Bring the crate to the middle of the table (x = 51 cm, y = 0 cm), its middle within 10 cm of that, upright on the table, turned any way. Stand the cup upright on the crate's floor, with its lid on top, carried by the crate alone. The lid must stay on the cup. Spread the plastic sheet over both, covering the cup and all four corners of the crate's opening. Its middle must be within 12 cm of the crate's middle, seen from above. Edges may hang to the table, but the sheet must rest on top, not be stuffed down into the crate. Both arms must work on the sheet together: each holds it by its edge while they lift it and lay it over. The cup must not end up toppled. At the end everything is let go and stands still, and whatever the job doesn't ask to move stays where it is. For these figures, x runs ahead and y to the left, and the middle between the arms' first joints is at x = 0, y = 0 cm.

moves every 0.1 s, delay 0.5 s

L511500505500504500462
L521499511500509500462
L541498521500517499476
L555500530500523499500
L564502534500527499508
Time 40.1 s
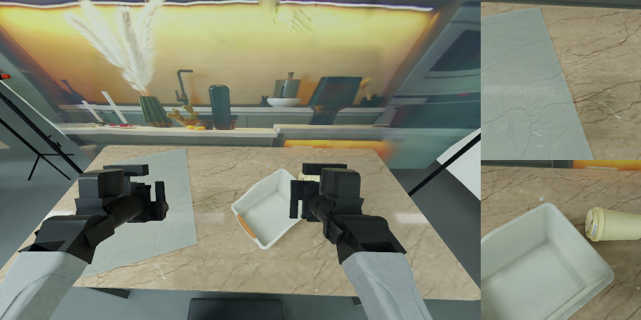C546 R546617314503569572600497499074 L436616316498568573600500502074

L567502534501528499500
L566500533502529499500
L566499533502529498500
L567499533502530498500
L568501532502530498500
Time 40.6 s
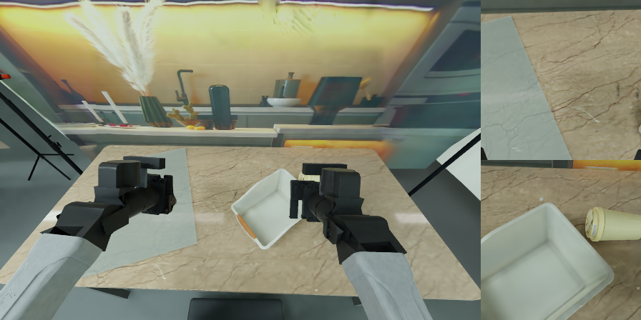C546 R546617314503569572600497499074 L454615324516568572598498479035

L568503530502530498500
L568505527502530498500
L566515524501528499500
L563527521499527500500
L553546515497520501500
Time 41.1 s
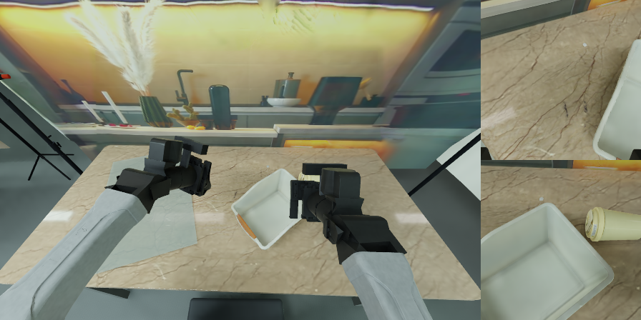C546 R546617314503569572600497499074 L477613337540565565586497450035

L544560511495515502500
L529557505495508502500
L520546506497505501500
L511529504499503500500
L506519503
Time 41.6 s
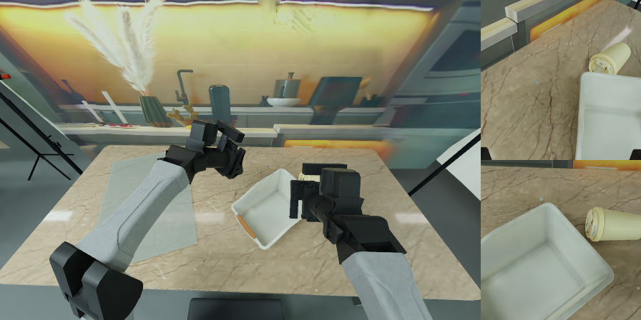C546 R546617314503569572600497499074 L503615351562558553566499424035

L504516501
L503518499498502501500
L502519497497502502500
L502520497496502502500
L501519497496502502500
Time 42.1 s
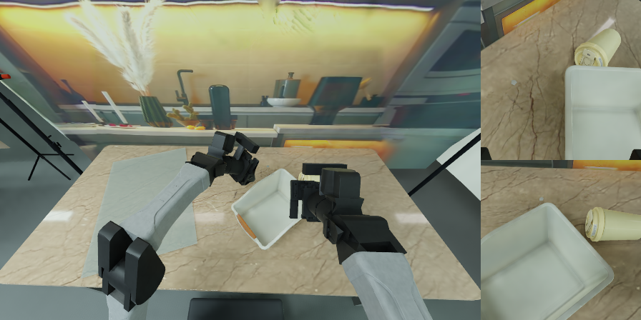C546 R546617314503569572600497499074 L510626352564560548561497421035

L501515497497501501500
L501511497
L501504499
L502497501
L501495502
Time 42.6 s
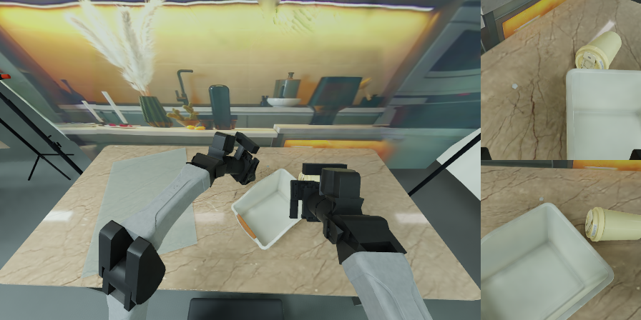C546 R546617314503569572600497499074 L510628353565560547560497420035

L501496502
L500496501
L500496501
L500497501
L500497501
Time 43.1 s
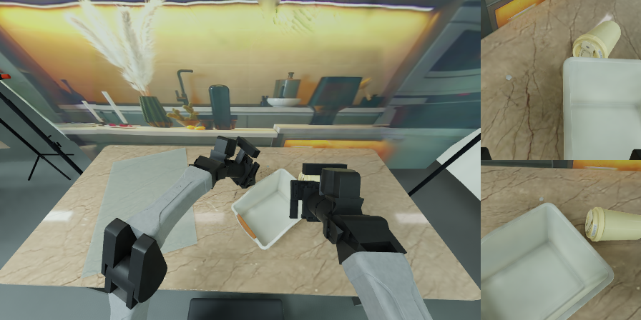C546 R546617314503569572600497499074 L510632352564562545560496420035

L500497501
L500497501
L500497501
L500497500
L500497500
L500498500
L500498500
L500498500
L508504501
L516511502500501500500
L520520504
L520530506
L514536508
L509535510498498502500
L505529509499497501500
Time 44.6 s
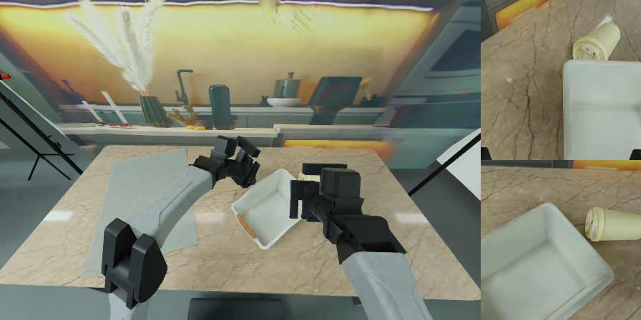C546 R546617314503569572600497499074 L512631352565561545559497419035

L503521508
L502513505
L500511503
L499513501
L498514499498499502500
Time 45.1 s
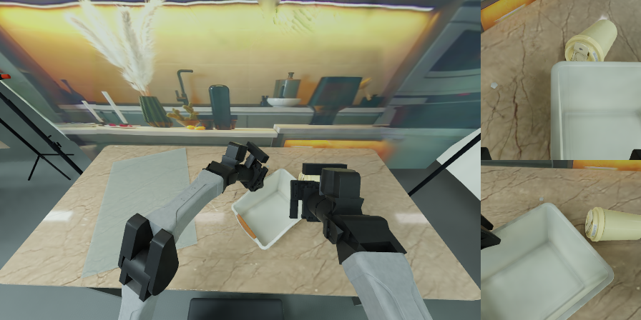C546 R546617314503569572600497499074 L519641354566561543557496418035

L498515499497499502500
L497515499497499502500
L498514498497499502500
L498512498498499502500
L498508498
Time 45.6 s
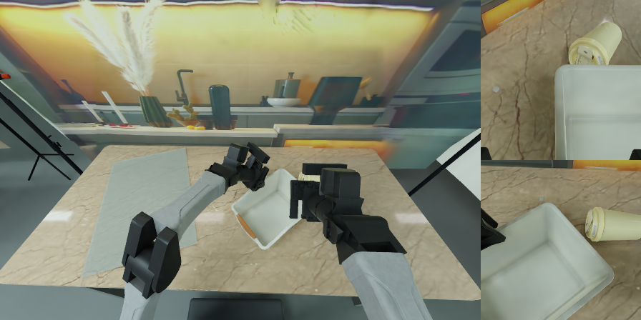C546 R546617314503569572600497499074 L520640355567559546558497419035

L499504499
hold
hold
hold
L500499500500500500465
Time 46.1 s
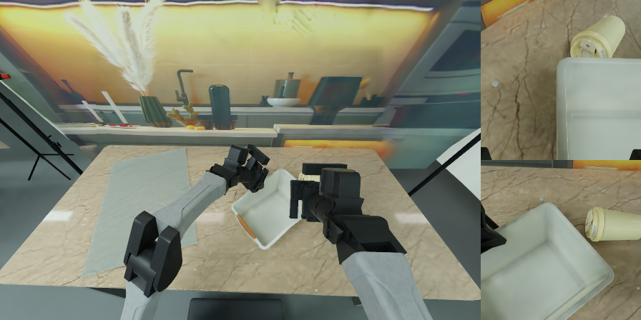C546 R546617314503569572600497499074 L519644355565561545559497419035

L500499500500500500465
L500499500500500500479
L500499500500500500492
L500499501500500500492
L500499500500500500492
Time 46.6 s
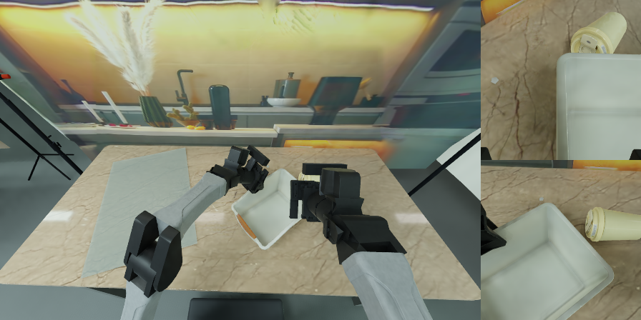C546 R546617314503569572600497499074 L519644355565561545559497419021

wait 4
R505499506499497495500 L496492499499500499492
R510497511497494491500 L493485499498499498492
R521495522494488482500 L478478495497490498492
R530497529491483476500 L466471490496482497492
R537502531488479471500 L453471488498473497492
R539506529485477470500 L446471489500467497492
R539509528484475469500 L449470496504464496492
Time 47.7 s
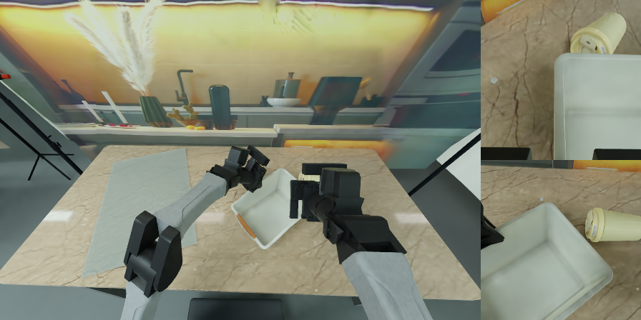C546 R547616315503569572600494501074 L519644355565562545559496420009

R539511528483473470500 L454469502507463496492
R539514527483472470500 L459469505509462496492
R540516527482472471500 L460469506510461496492
R539519527482471472500 L462470505510460496492
R539521527481470473500 L462471504510460497492
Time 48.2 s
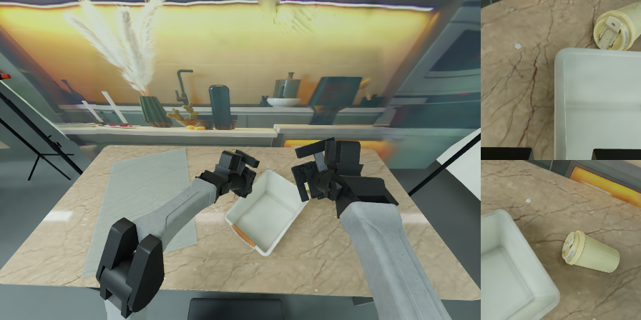C546 R559613331509573568591465524074 L505644347549568554578492439008

R539526526481469474500 L463475502509460497492
R539529525480469475500 L462478500509460497492
R539539526480469476500 L463488499508463497492
R539547527480469478500 L464497497507467498492
R537560525483474482500 L471499497506476499492
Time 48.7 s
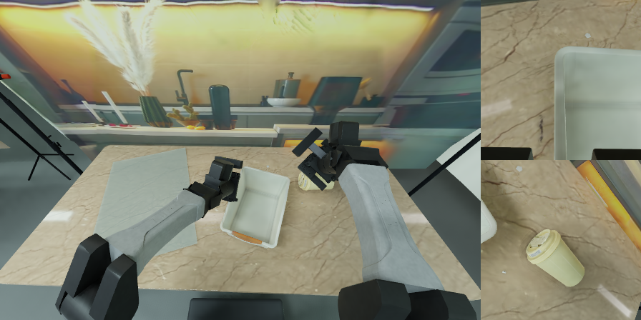C546 R575615346515578561561444557074 L492643346520568571597495477008

R535567523485479487500 L477498498505483500492
R528566520490486492500 L481496498504488501492
R523562521495491495500 L485497497503492501492
R516545518498494497500 L487497496502494501492
R512535513499496499500 L488497496501495501492
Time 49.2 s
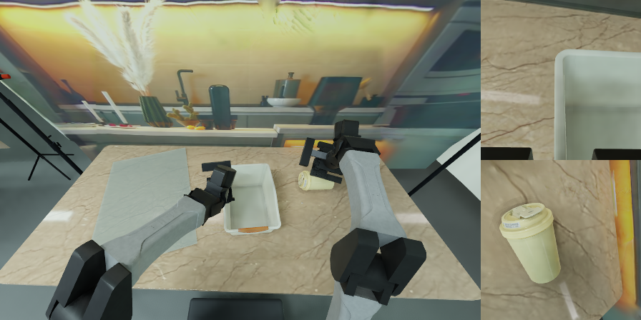C546 R591626359518583552520445581074 L483644346493564576599494514008

R507524508 L489497496501496501492
R505517504 L489497495501496501492
R504513501 L490497496501497502492
R503513500 L493497497
R503513500 L495497499
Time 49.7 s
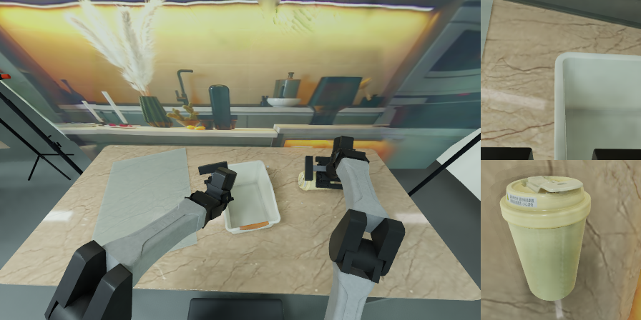C546 R599645366519586547507451587074 L482644346488562578598493520008

R503513499 L496497499
R501512498 L496497499
R500505499 L497498499
L498498500
hold
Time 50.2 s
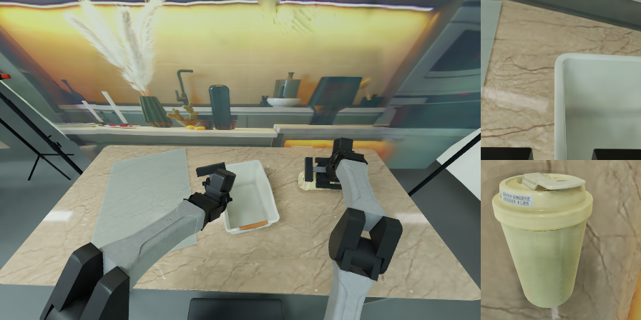C546 R600646367518586548505450587074 L480644345486561578597493524008

hold
hold
R498507502
R497514505500499500500
R495523508500498501500
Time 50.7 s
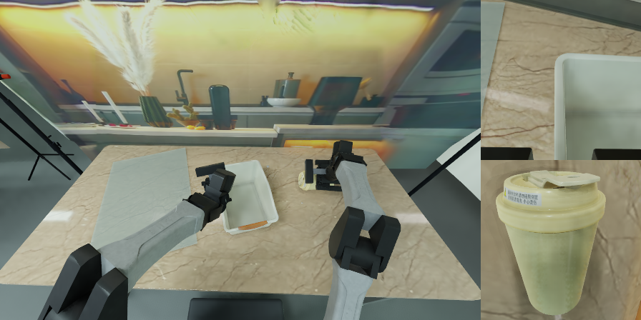C546 R601649367518587546506452588074 L479643345484561578597494524008

R493533510499497502500
R492533509499498502500
R492528507
R493519506
R493512508
R492510508
R491512508
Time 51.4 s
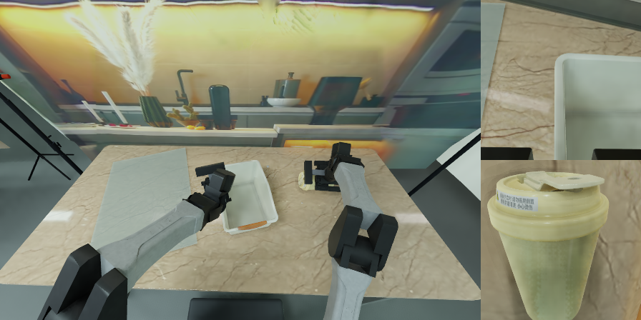C546 R601655369516587547506451587074 L479643345484561578597494524008

R492512507
R492510508
R493508507
R493507506
R494505505
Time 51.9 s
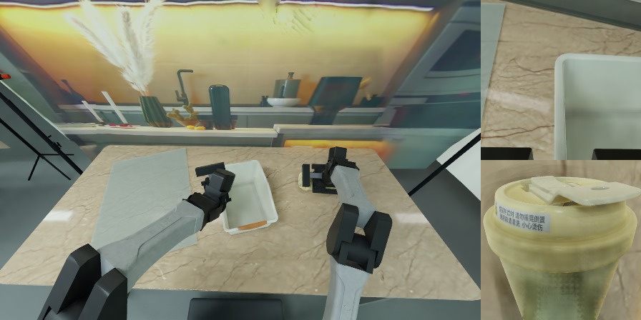C546 R600660370516587547505452588074 L479643345484561578597494524008

R495503504
R495503503
R495502503
R495502502
R495502502
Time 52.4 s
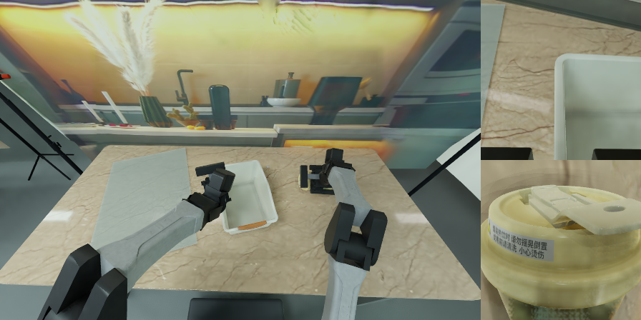C546 R599663372515587547504452587074 L479643345484561578597495524008

R495501502
R497501502
hold
hold
R502499499
R501499499
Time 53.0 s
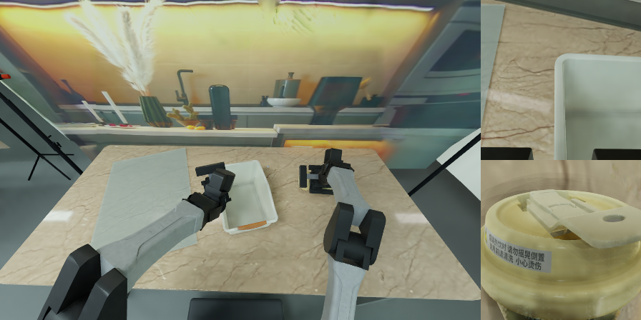C546 R598663372515587547505452587074 L479643345484561578597495524008

R501499499
R502499499
R501499499
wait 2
R500499499500500500495
R500499499500499500495
R500499499500499500490
R500499500500499500495
R500499500500500500495
R500499500500500499495
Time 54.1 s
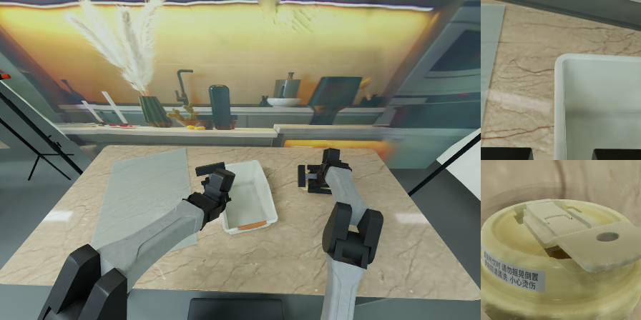C546 R597664373515587547505452587073 L479643345484561578597495524008

R500499500500500499505
hold
hold
R501501500500501497500 L501501500500500499536
R501503499500503494500 L501501500500500499536
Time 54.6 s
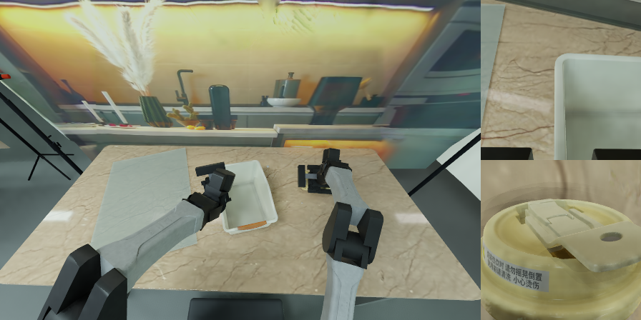C546 R597664373515587547505452587072 L479643345484561578597495524008

R502505499499505491500 L501491497500500499531
R502507498499506489500 L502480495500500499510
R502507498499506492500 L503461489
R501508498499504495500 L504444485
R499496494499503498500 L486446479500500499500
R497485490 L469456473498499501500
R489465484503505503500 L446485470494499503500
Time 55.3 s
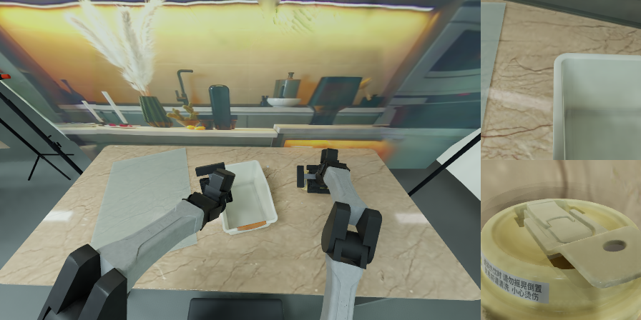C546 R598663373522586546503452588072 L479643344483562577597496524044

R480445479506508506500 L429508471491498504500
R467438482515514512500 L421526471488499505500
R458435493524519517500 L425530471488501505500
R451442500529521523500 L432526474491504503500
R450451505531522527500 L435520475494505502500
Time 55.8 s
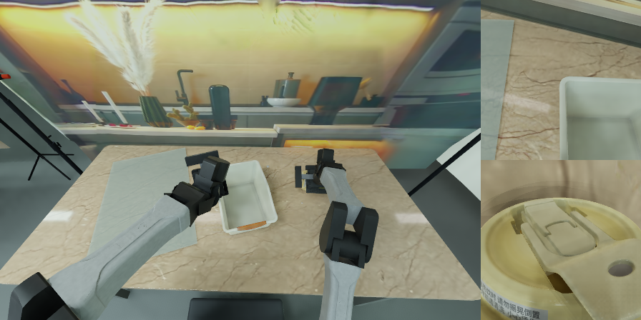C546 R597663371526586545505453588072 L473623339484561578596493525044

R451457506530523530500 L435516479497506501500
R452457506530523532500 L436514483499506500500
R452453507529521534500 L437514485501507501500
R451449507530520536500 L437515485502508501500
R449447508529518537500 L437515485503508502500
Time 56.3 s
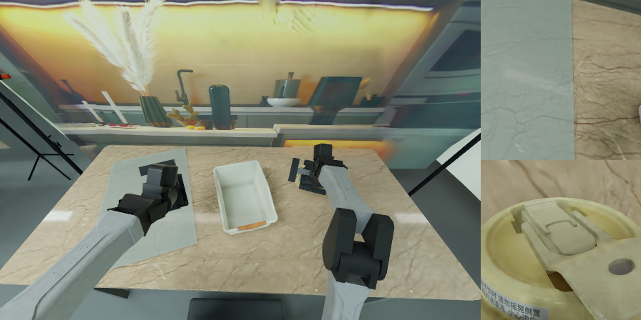C546 R582648363520583553531444577072 L438633328475571566594501534044

R448446507528517539500 L437514487504509502500
R447447507526514540500 L437515489505509503500
R446448506524513542500 L437520490505509503500
R447449505522510542500 L438529490503510503500
R448449505521509542500 L438534489501510502500
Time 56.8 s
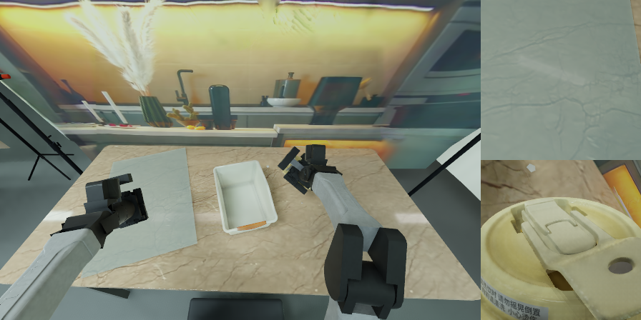C546 R565642359508573568569447549072 L407639319474574562593501538044

R457453505518506535500 L440533490502510502500
R466456506516504528500 L440527493504509503500
R478462507513502518500 L451513500506508505500
R487467505511501511500 L462505505507508507500
R491471504510500506500 L479498509506508507500
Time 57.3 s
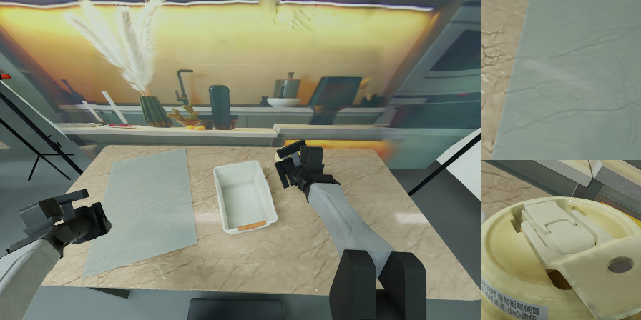C546 R546634358492558581594478525072 L378647310475573563593499538044

R493473503509499504500 L490497511505507505500
R494473503509498503500 L496498510503505504500
R494473503509498503500 L496499508503503503500
R495475503509499502500 L496501507502503503500
R497482503506499501500 L496501506502502503500
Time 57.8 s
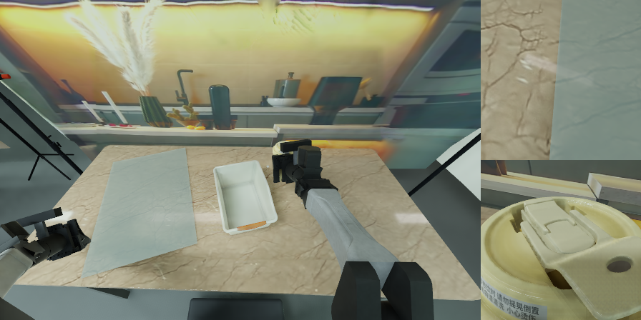C546 R539630359485551585598497519072 L360656305478573565594498535044

R498492502503499500500 L497501505501502502500
R499502501 L498500504
R500505500 L499500502
R500505500
R501505500
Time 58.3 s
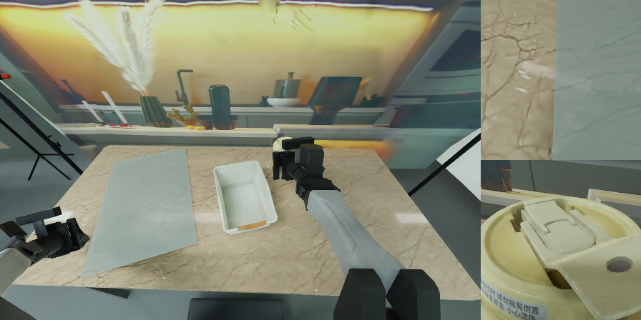C546 R538623360483543589598498520072 L359656307478571567595499532044

R501505500
R501505500
R500505500
R500505500
R501505500
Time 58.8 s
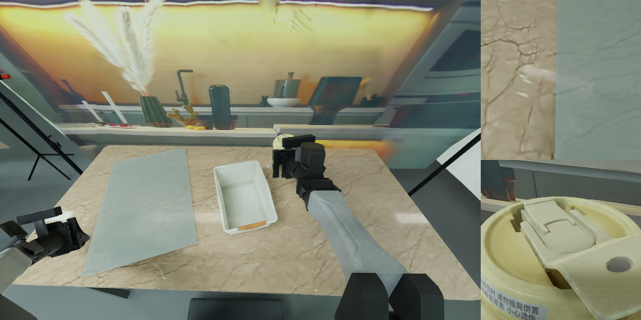C546 R537622360483542589598498520072 L358656307478570568595500531044

R501505500
R500505500
R500504500
R500504500
R500504500
R500502500
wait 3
R492499500
R483500500
R467501500
R457502499
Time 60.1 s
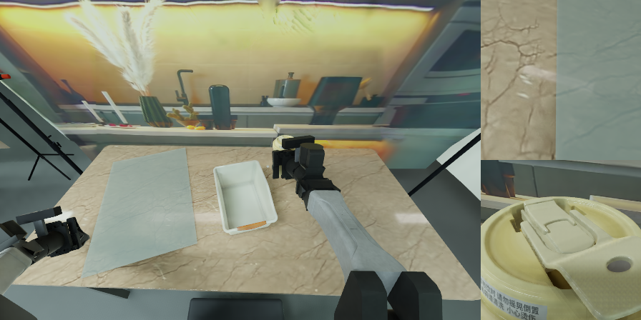C546 R537623360483544588598498520072 L358656307478570568595500531044

R452503500
R453502501501503502500
R456501503502505502500
R458496505503506502500
R457491507504506502500
R456486508505506503500
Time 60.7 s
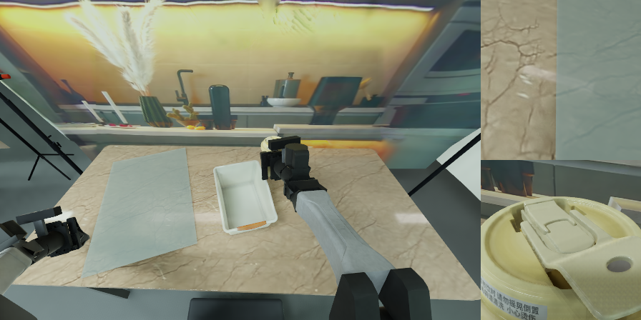C546 R522624358479545587597496525072 L358656307478570568595500531044

R466494509505506503500
R477505508504506503500
R495517509504506502500
R506524511504506502500
R511534510504505502500
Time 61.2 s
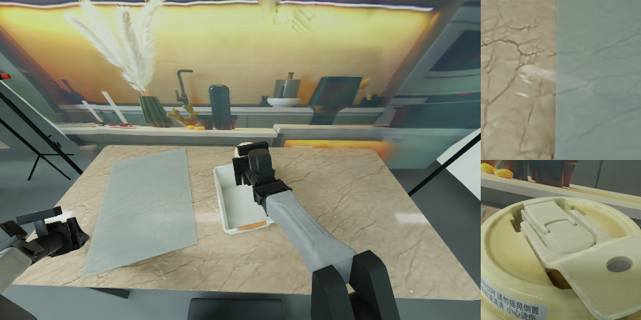C546 R499629357479547586596496526072 L359656307478571568595500531044

R511544510503504503500
R510551510503504503500
R509553511504503503500
R507548511505503504500
R506542512507502504500
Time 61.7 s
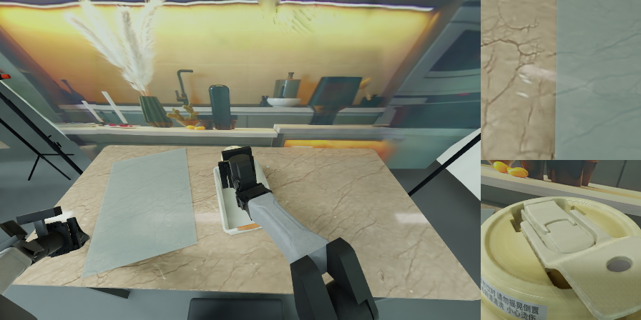C546 R493637358480546586597495525072 L359656307478571568595500531044

R505526512508502505500
R504514512508502505500
R504507509506502504500
R505510505503502503500
R507509502
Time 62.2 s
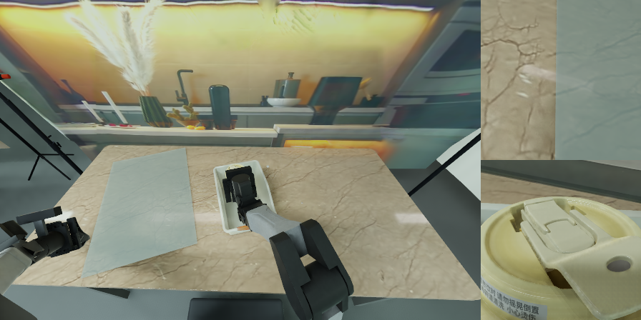C546 R495664357482550585597494524072 L359656307478571568595500531044

R507509500
R508509499
R508509499
R508509499
R508509499
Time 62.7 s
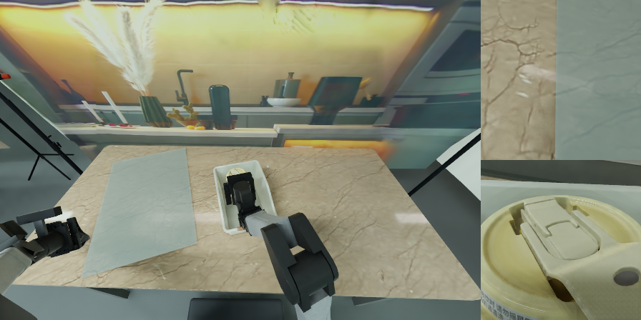C546 R495667361481543588597496523072 L359656307478571568595500531044

R507508499
R506508498
R505508497
R504508497
R503508497
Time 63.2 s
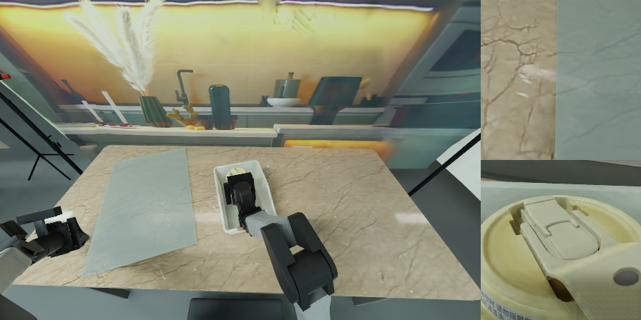C546 R495667361481542589597497523072 L359656307478571568595500531044

R503508497
R503508497
R503508497
R502507497
R502507497
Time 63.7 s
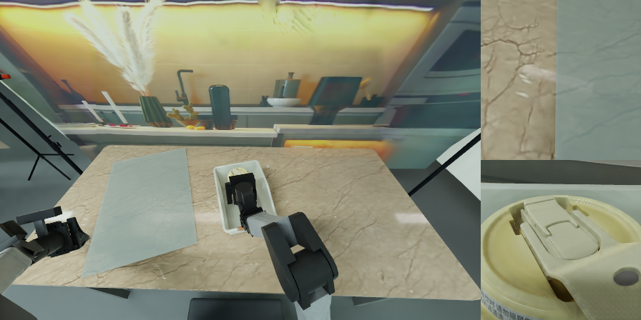C546 R496667361481541589598498522072 L359656307478571567595500531044

R502507497
R502507497
R502507497
R502507497
R502507497
R502507497
R502507497
R502507497
R502506497
R502506497498500498514 L500500500500500501492
R502506497 L500500500500500501492
R502506497
R498493503
R497492503503499501500
R497492503503499501500
R497492503503499501500
R497492503503499501500
R498488501503499501500
R498484499503499501500
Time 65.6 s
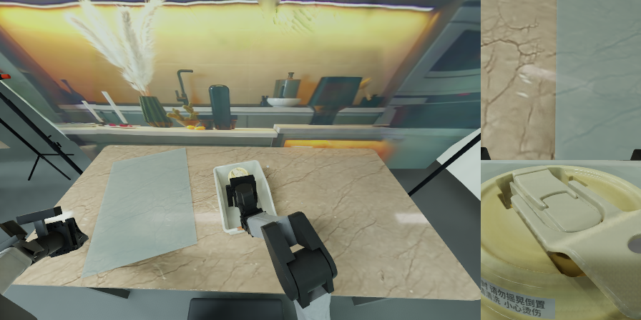C546 R497670360483545588598497521073 L359656307478571567595500531036

R500475491503499501500
R502466483
R503458474503499501500 L502501499
R501448474505499501500
R496429482508498503500
R491409492511497504500 L500498501
R485389504515497506500 L500498501
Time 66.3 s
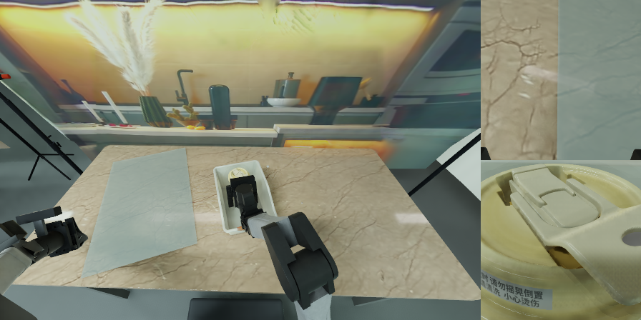C546 R498670357483547587598497520073 L358656307477570567595501531036

R483379510516497507500 L500498501
R481375514516497507500 L500498500
R482376511514496506500 L499498500
R477383503511496506500 L499498500
R471390495508496505500 L499498500
